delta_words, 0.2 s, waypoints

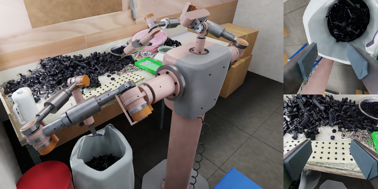R -99 495 1173, -59 65 48, 65 4 76, 59. L -268 775 779, 26 95 -18, -44 28 85, 47. Camera 740, 0 56 83, 100 0 0

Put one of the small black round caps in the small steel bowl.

R right 0 open 1 L left 5 up 51 near 1 tipnear 2 tipright 4 close 1
